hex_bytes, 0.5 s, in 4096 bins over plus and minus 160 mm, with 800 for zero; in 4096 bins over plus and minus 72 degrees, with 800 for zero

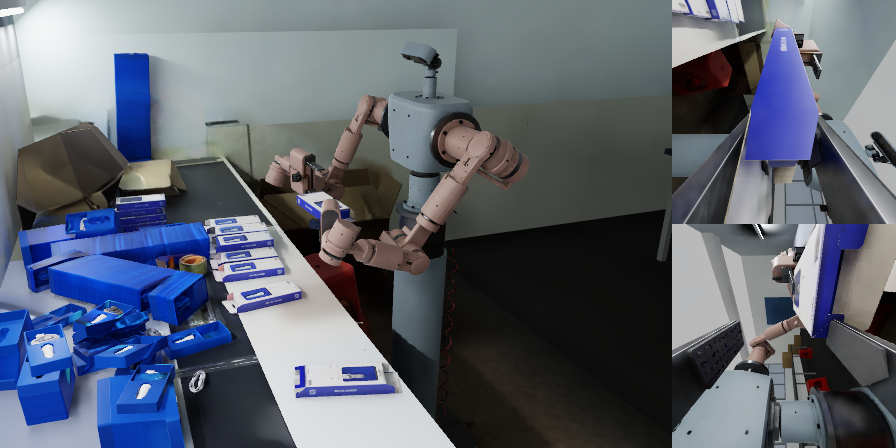R -51 550 1890, 44 0 -90, 0 100 0, 81. L -16 591 1708, -1 0 100, 0 -100 0, 29. Camera 874, 0 34 94, 100 0 0

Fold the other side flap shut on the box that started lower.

89580175780080080000D800800800800800800B12
